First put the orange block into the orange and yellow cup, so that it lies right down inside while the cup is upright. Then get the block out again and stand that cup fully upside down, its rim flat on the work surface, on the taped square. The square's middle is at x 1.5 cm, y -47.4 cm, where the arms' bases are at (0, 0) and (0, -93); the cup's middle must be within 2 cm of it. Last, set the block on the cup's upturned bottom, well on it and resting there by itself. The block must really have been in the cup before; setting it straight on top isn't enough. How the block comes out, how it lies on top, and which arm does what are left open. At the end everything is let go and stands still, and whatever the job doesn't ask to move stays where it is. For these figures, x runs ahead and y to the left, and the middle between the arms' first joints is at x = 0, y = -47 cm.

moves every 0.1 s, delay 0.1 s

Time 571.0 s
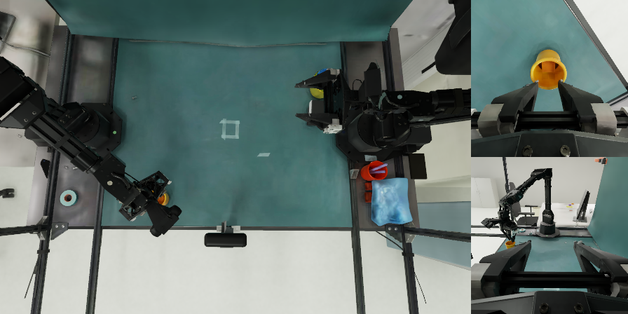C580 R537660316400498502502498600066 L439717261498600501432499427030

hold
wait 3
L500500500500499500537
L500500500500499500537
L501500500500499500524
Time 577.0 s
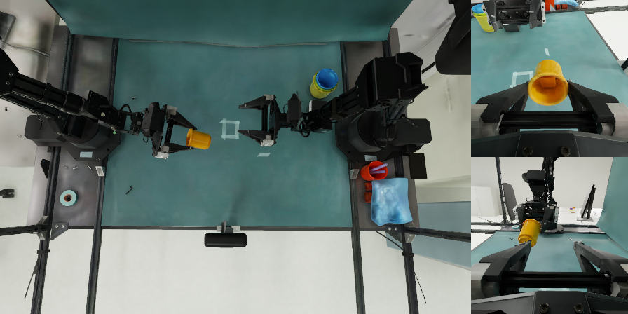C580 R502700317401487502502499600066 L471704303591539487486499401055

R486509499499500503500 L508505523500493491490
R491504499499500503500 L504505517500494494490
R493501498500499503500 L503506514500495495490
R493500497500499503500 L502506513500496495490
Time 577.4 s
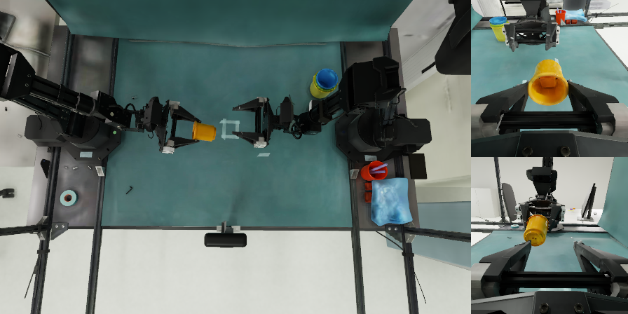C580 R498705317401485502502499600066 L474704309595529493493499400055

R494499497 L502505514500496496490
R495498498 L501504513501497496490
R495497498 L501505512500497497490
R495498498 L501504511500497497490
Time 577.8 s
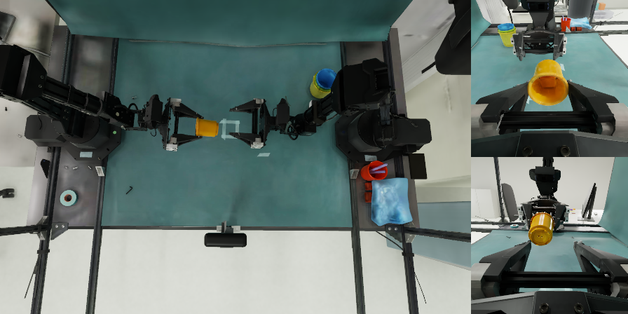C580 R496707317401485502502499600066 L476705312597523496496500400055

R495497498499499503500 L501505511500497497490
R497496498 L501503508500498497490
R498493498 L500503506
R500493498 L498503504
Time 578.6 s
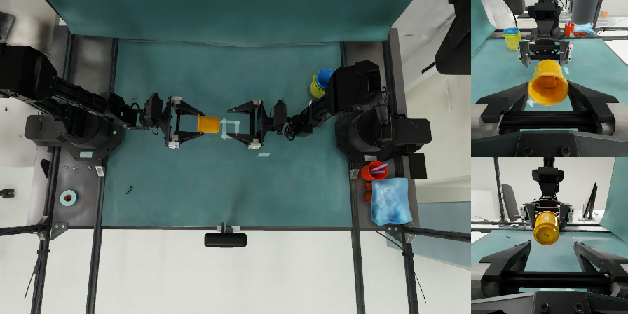C580 R494709317401484502502499600066 L477705314598518498498500400055

R500492499 L498502502
R500494499 L498502501
R500497499 L498502501
L499502500
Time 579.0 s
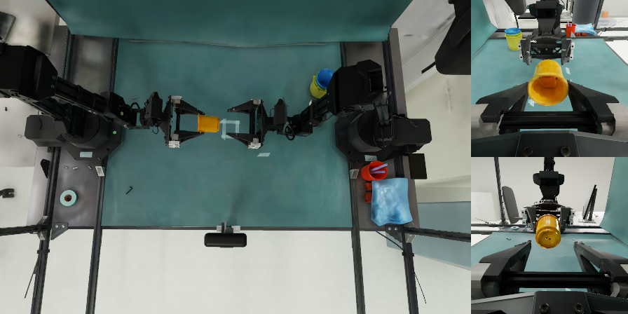C580 R494707317402482501502499600066 L477705315598518499499499400055

hold
hold
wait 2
R490501499
R481502498500500499500
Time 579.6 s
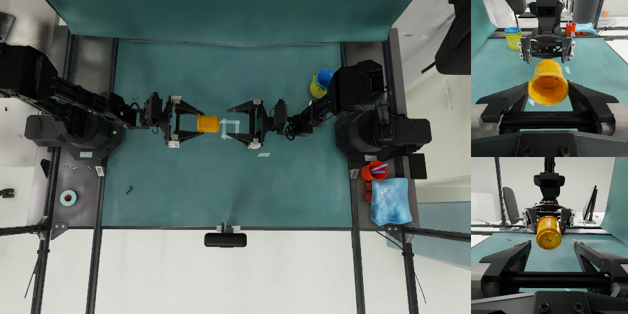C580 R494707316402482501501500600066 L477705315598518499499499400055

R477502498
R484504499
R486506499500500498500
R487505499
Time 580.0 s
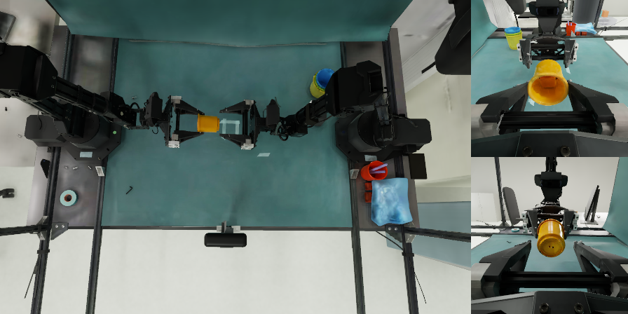C580 R488706316402482501501500600066 L477705315598518499499499400055

R487505500
R488506500
R489506500
R489506500501500498500
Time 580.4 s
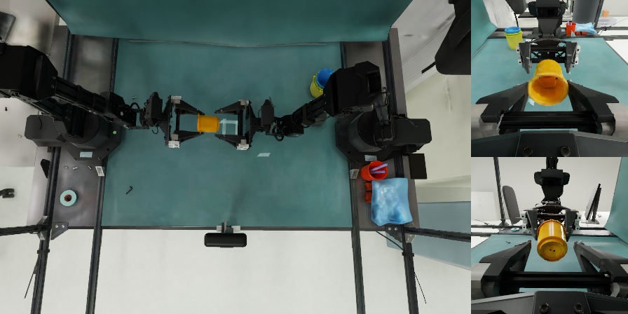C580 R484706315401483500500500600066 L477705315598518499499499400055

R489504500
R491504500
R493505500
R496504501
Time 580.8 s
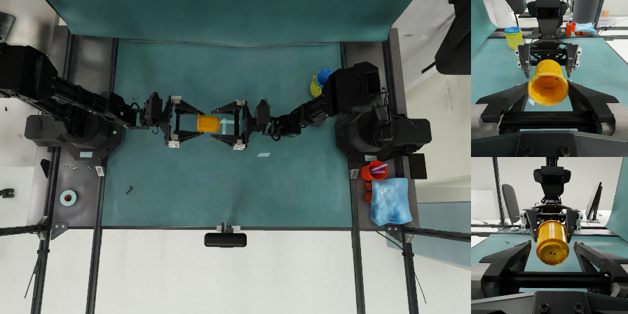C580 R482706315401484500500500600066 L477706315598519499499499400055

R497505501
R498504501
R498504501
R498503501
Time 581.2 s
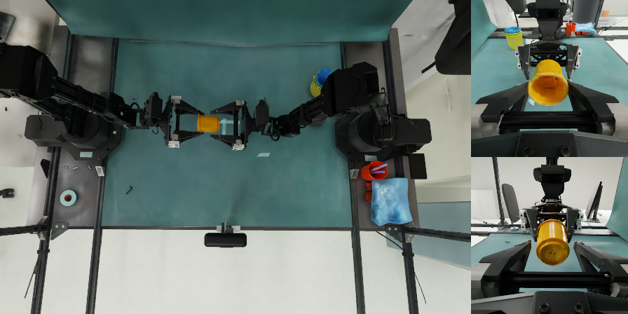C580 R481707315401484500500500600066 L477706315598519499499499400055

R499502501
R499501501
R500500501
R500499500
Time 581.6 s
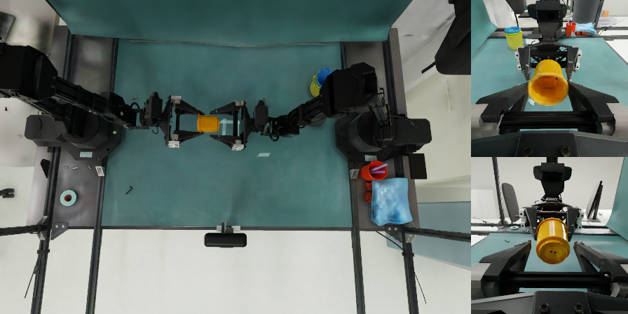C580 R481708315401485500500499600066 L477706315598519499499499400055

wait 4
R500500501500500500472
R500499500500500500472
R500500500500500500484
R500500500499500500489
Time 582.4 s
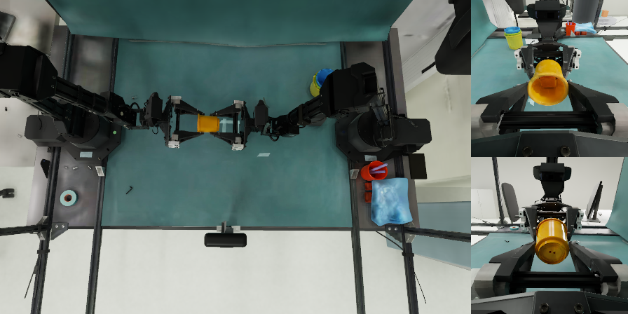C580 R481708315401485500500499600049 L477706315598519498498500400055

R500500500499500500489
R500500500500500500489
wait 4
L500500500500500500514
L500500500500500500513
L500500500500500500509
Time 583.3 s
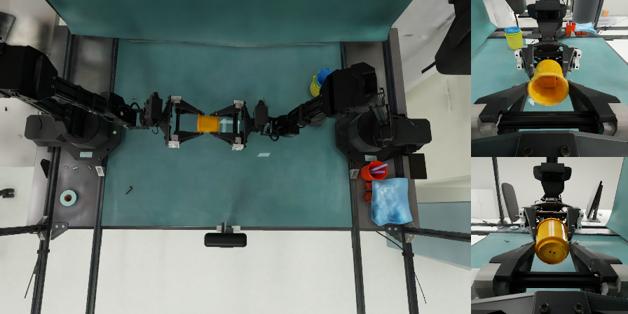C580 R481708315401485500500499600049 L477706315598519499499499400061

hold
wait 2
R503508503500501495490 L489500500500500503500
R507517506500502490490 L478501500500500506500
R513526509500502485490 L469500500500500510500
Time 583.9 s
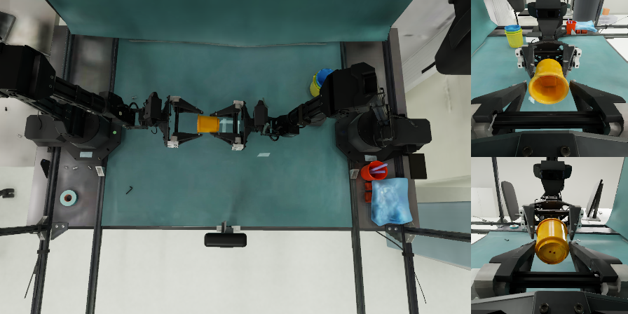C580 R481709315401488500500499600049 L475706315598521499499499400066

R517529511500502482490 L465501500500500512500
R515527513500503479490 L470503500500500515500
R512524511500503478490 L476505500501500516500
R506514507500502478490 L481506500501500517500
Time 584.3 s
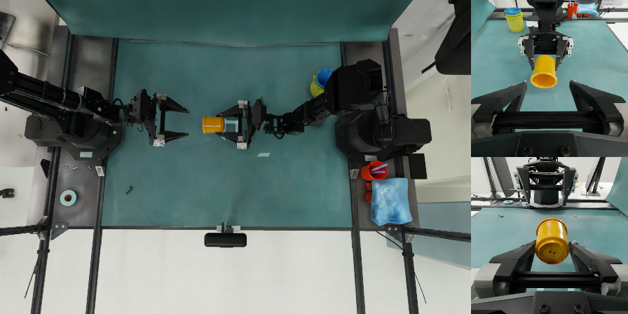C580 R485720319401510503503499600049 L464706316594535499500499400066

R502507503500501478490 L483506500500500517500
R498502502500500477490 L485505500500500517500
R494497502500500478490 L487502500500500516500
R491494502499500479490 L488500500500500516500
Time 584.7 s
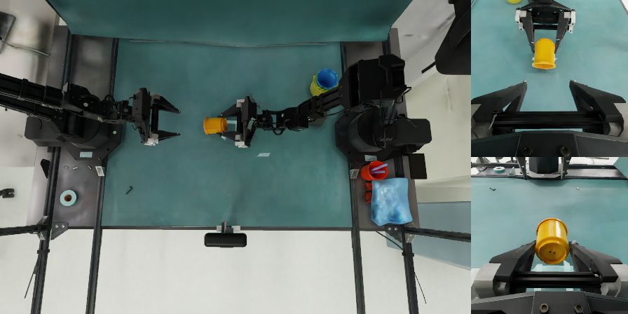C580 R486725319408539504504499600049 L457709316584554500501499400066

R490492502499501479490 L488500500499500516500
R489491502500500479490 L488500502500499516500
R489490501500500479490 L489500503501498516500
R489490502500500480490 L489499504503500516500
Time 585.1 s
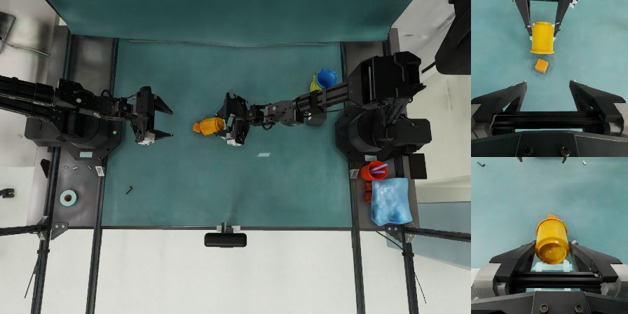C580 R484725320422563503503499600049 L451710316571571499502497400066

R488489502499501480490 L489499502502501516500
R489488500498501480490 L489499501500500514500
R493491501499501478490 L490499500500500513500
R497490502499501478490 L496497501500500508500
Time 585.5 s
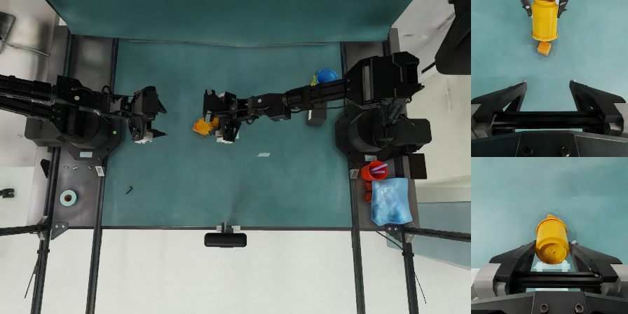C580 R481723320441581502503499600049 L446711317556583501503499400066

R499488502500501478490 L501496501500501503500
R505489502499501478490 L504496501
R511489502499500478490 L504497502
R521493502499501479490 L505496502
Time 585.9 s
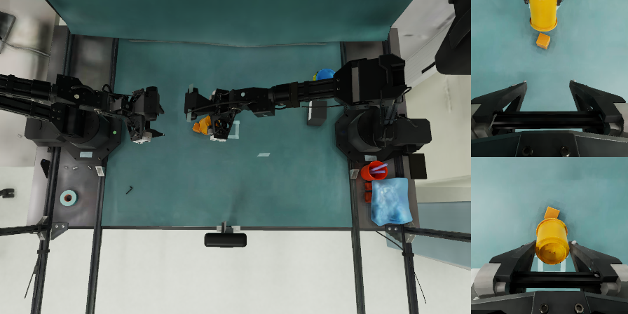C580 R482720320466594501503500600049 L444711317551586500502499400066

R525496502500501482490 L505496502
R524497502500500486490 L503498501
R518501502500500489490 L502498501
R513503502500501492490
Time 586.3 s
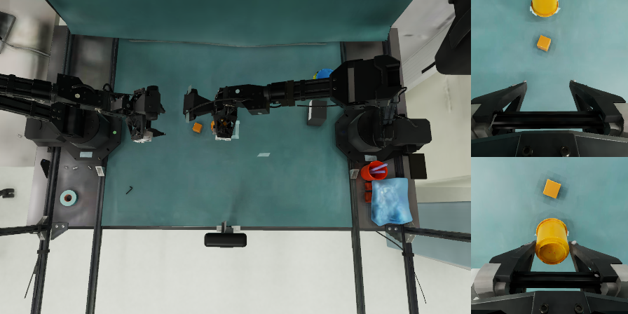C580 R491720320487599500503500600049 L445711317552586500502499400066

R510505502500501494490
R508505502500500495490
R507505501500501496490
R508505501500500496490
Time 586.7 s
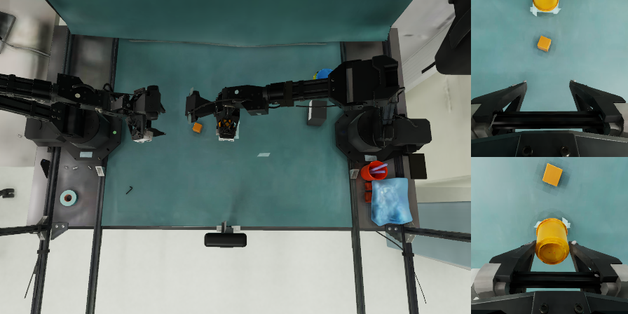C580 R495721319494600500503500600049 L445711317552586500502499400066

R508505501500500496490
R509507501500500495490
R509506501500501495490
R506505501500501497490
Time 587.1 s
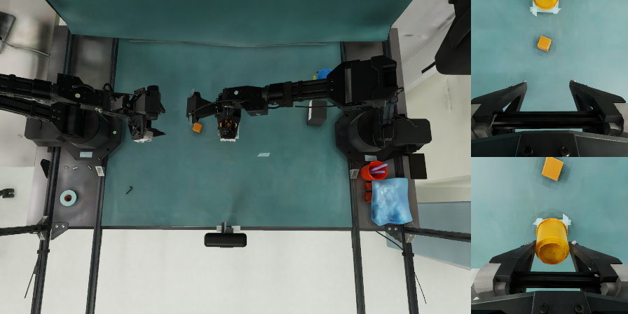C580 R496723319497600500503500600049 L445711317552586500502499400066

R504502501
R503502501
R502502501
R503502501
R502502501
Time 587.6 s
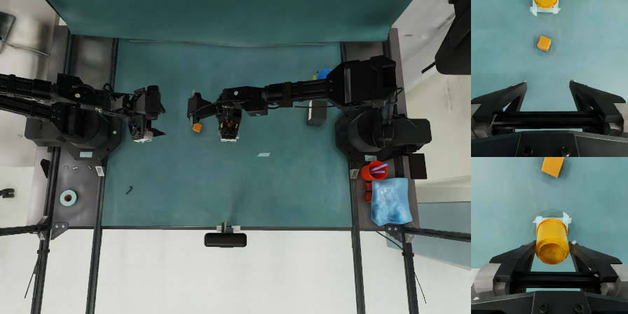C580 R497723319499600500504500600049 L445711317552586500502499400066

R502500501
hold
hold
hold
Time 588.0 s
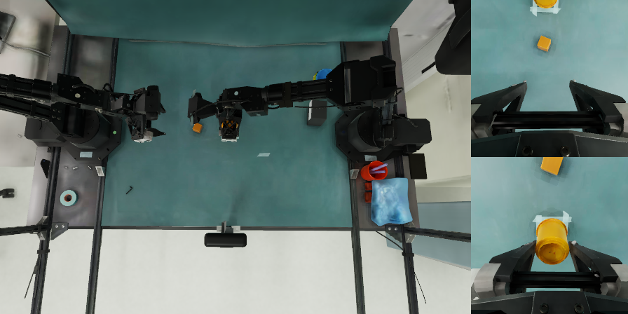C580 R498724320499600500504500600049 L445711317552586500502499400066

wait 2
R499503501
R500506500
R499505501
R499507501
R499507500
R499506501
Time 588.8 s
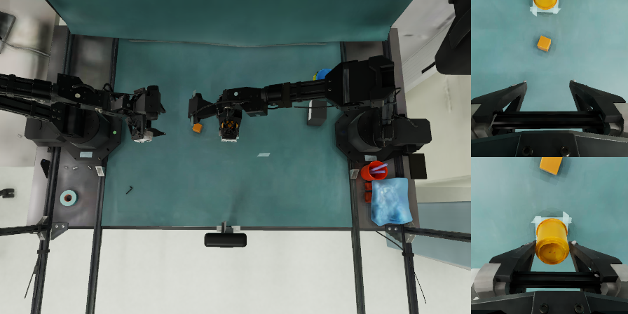C580 R498725320499600500504500600049 L445711317552586500502499400066

R499506500
R499508501
R500506500
R500507500
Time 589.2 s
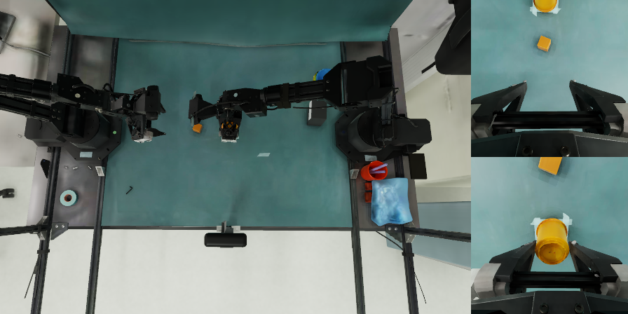C580 R498727320499600500504500600049 L445711317552586500502499400066

R499508500
R500500500
R500500500
hold
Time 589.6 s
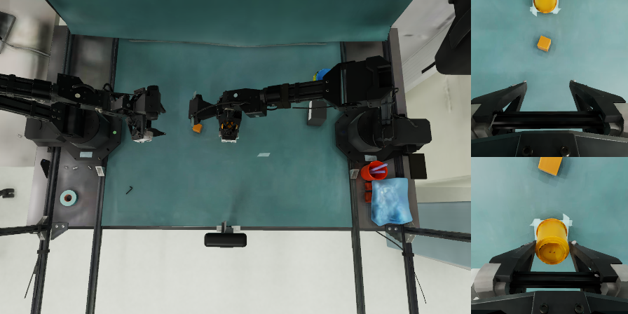C580 R498728320499600500504500600049 L445711317552586500502499400066

hold
R500501501500500500518 L500500500500500500480
R499500500500500500518 L500500500500500500480
R500501500500500500513 L500500500500499500489
hold
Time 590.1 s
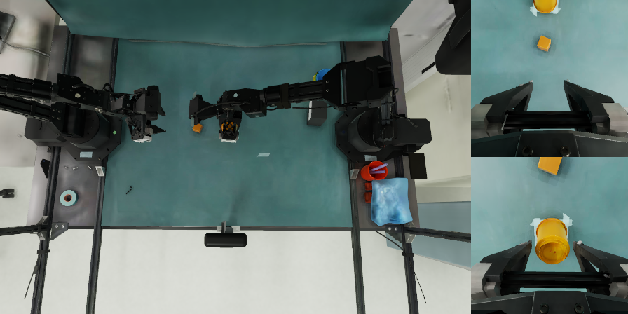C580 R498728320499600500504500600065 L445711317552586500502499400047

hold
hold
hold
R499486499
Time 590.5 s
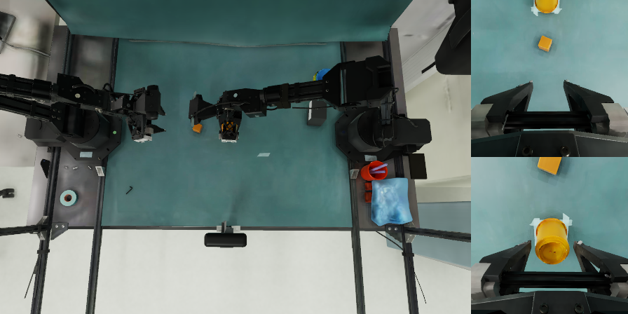C580 R498728320499600500504500600066 L445711317552586501503499400047

R499471500
R508461500500500505500 L505504500502503504500
R514455499500500511500 L510507501503505507500
R515464499500500511500 L510506501503505507500
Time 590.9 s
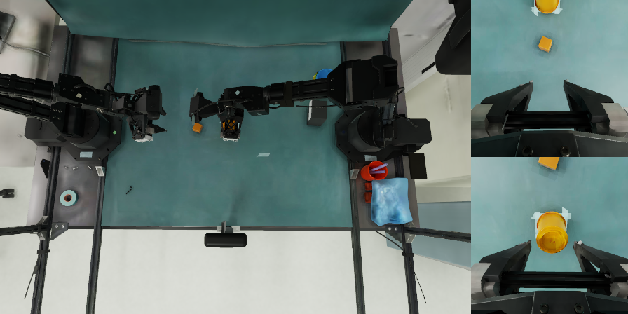C580 R500722320499600500504500600066 L446711318550587501502500400047

R523475498501499512500 L511507501503505508500
R531481497501499513500 L513510502503506510500
R533482497500499514500 L514511503503507511500
R534482497500500515500 L516510503503508511500
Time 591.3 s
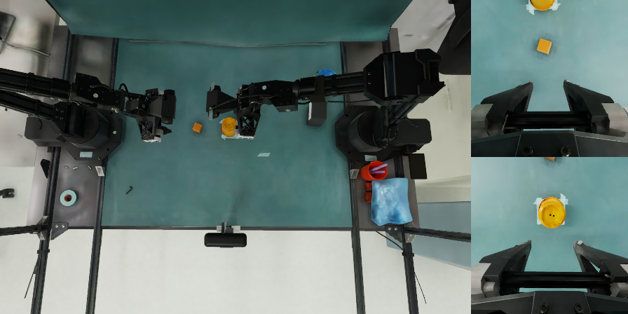C580 R509713320485599501504500600066 L451714318541591501495504400047

R536483497500500516500 L517511504502507512500
R534485496500499515500 L515510505502506512500
R534486496500499514500 L514511506501506512500
R536486495500499514500 L516510505501507511500
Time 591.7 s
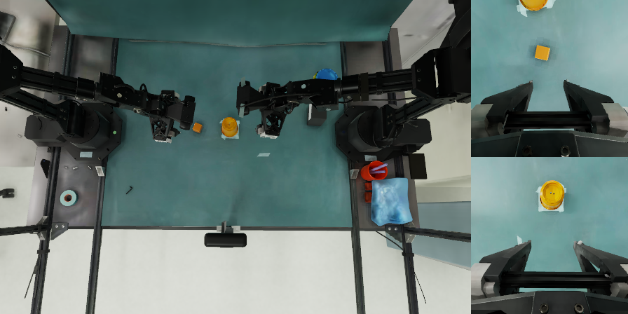C580 R521707319467595502504500600066 L457717318528596500484505401047

R534487495500499513500 L515510506501507511500
R534488495501498514500 L516509505501507511500
R533490494500498513500 L514509505501506511500
R530491495500498511500 L513507505500506510500
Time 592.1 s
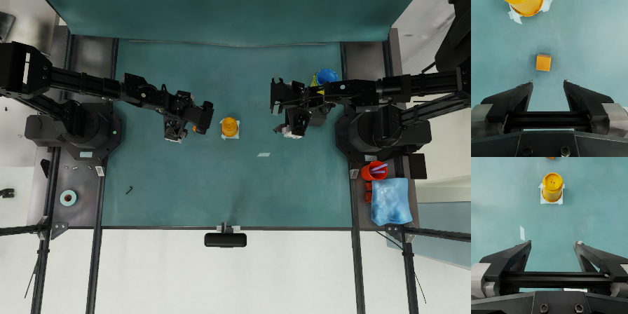C580 R533701318451587502504500600066 L463721319515599500475504403047

R521495496500499508500 L509504505500505507500
R517498496500498506500 L507503505500503505500
R515499496500498505500 L506502504500503505500
R513499496500499504500 L506501504499503504500
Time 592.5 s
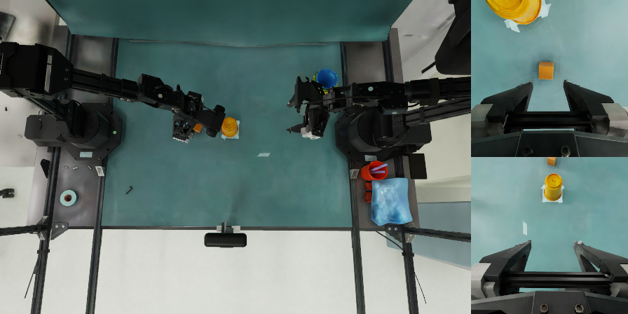C580 R541698317441581502503500600066 L467724320506600500468502405047

R511500497500499503500 L504501504499502504500
R509501497 L503500504500501503500
R507501497500499502500 L502500503500501503500
R508503497 L502499503500502503500
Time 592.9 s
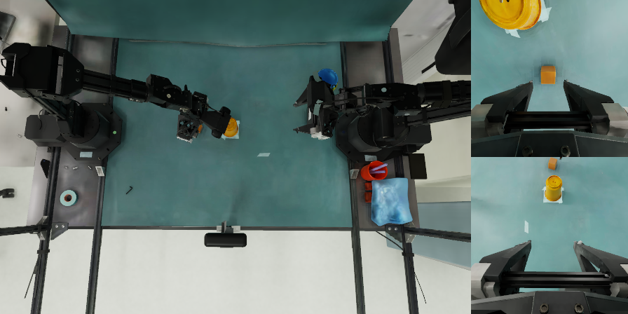C580 R545696316437578502503500600066 L469725320501600500466500406047

R507503497500499501500 L502499503500502502500
R507504497500498501500 L502499503499502502500
R504504498 L501498503
R501504498 L499498502
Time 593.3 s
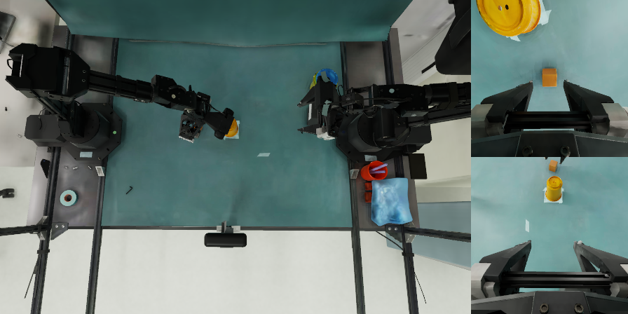C580 R548695316434575502502499600066 L470726320499600500463499407047

R499505498 L499497503
R499505499 L498497502
R499505499 L499497502
R499505499 L500497502
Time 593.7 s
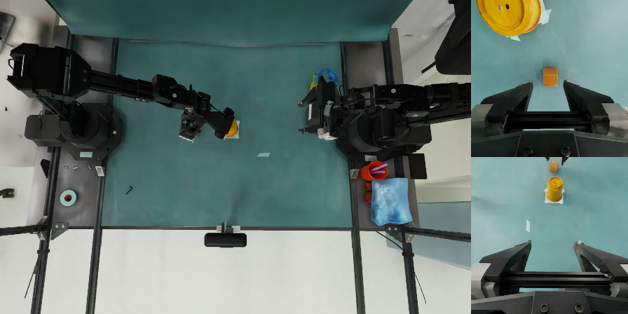C580 R548695316434575501501499600066 L470726321498600499463498407047

R499504499 L500497501
R499502499 L500497500
R500502499 L500497500
hold
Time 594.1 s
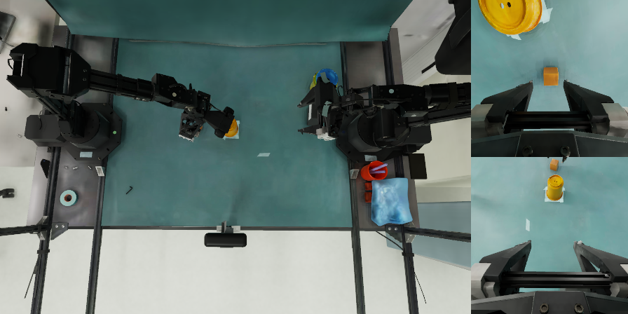C580 R548696316435576501501499600066 L470726321498600499463498407047

hold
hold
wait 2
L499507499
L498512499
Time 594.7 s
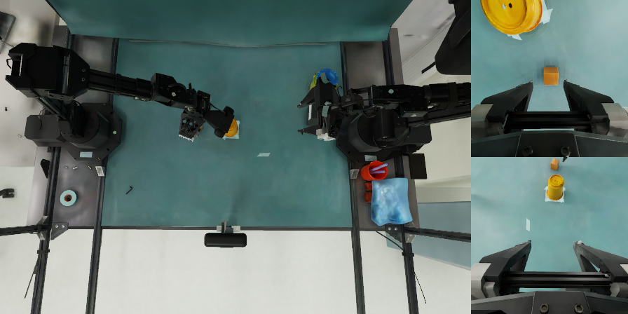C580 R548696316435576501501499600066 L470725321499600499463499407047

L497515499
L495517498
L495517498
L494518498
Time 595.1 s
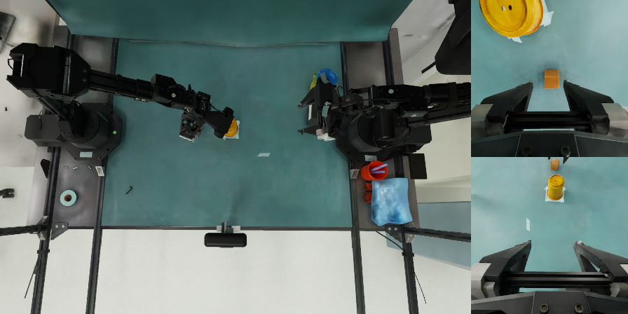C580 R548696316435576501501499600066 L471727321501600499463499407047

L493518498
L494517498
L494515498
L495511498
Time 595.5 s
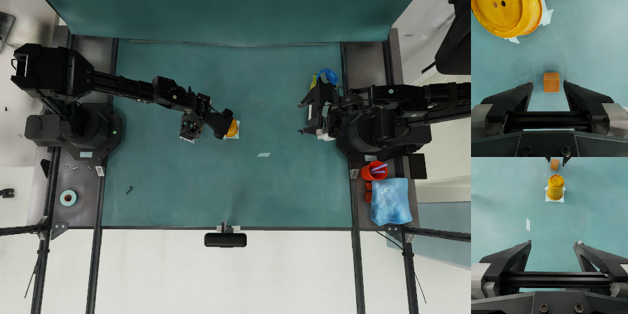C580 R548696316435576501501499600066 L470730321501600499463499407047

L495509498
L495508498
L495509498
L495508498
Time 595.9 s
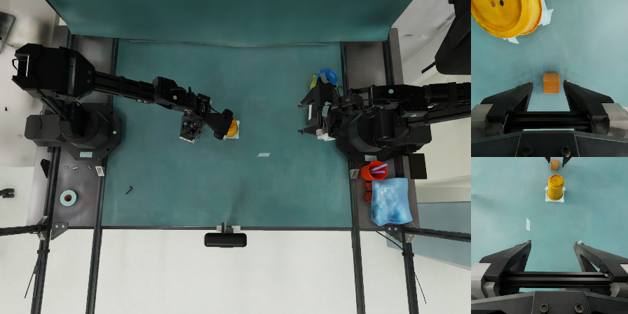C580 R548696316435576501501499600066 L470731321500600499463499407047

L496506498
L498504498
L499503499
hold
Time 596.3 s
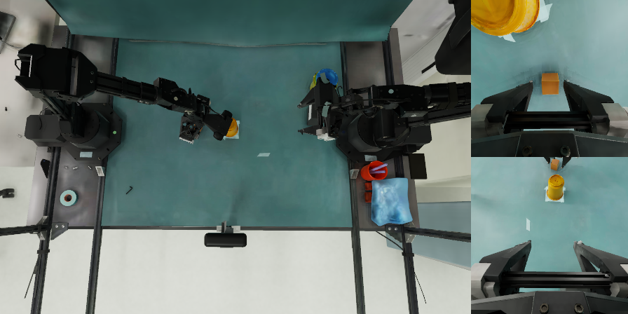C580 R548696316435576501501499600066 L469733321499600499463498407047

hold
hold
L499500499500500501466
L500500500500499500466
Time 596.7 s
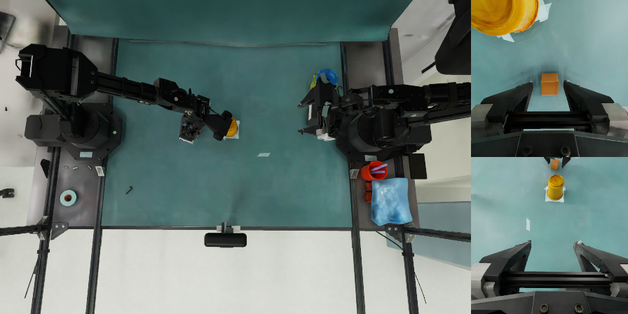C580 R548696316435576501501499600066 L469733321498600499463498407040

L500499500500500500479
L501499500500500500489
L501499500500500500489
L500499500500500500489
L502485500
L504470500
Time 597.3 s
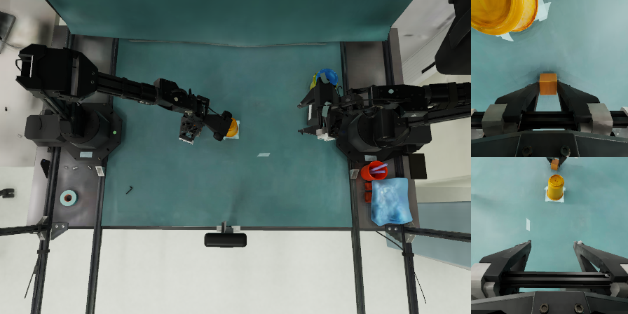C580 R548696316435576501501499600066 L468733321497600499464498407024

L507452500
L510440500500500497490
L522442499500501497490
L532447499
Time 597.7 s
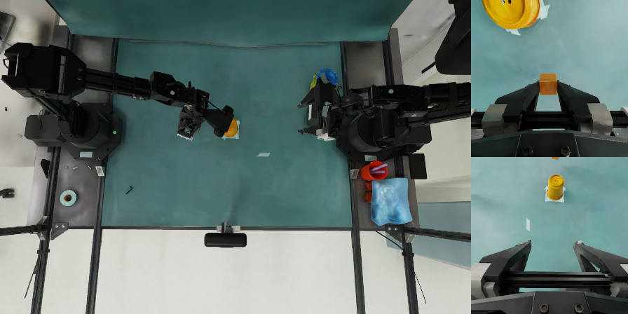C580 R548696316435576501501499600066 L470720321496600499463497407024

L541467498
L542487498
L538498498501501499490
L529500499
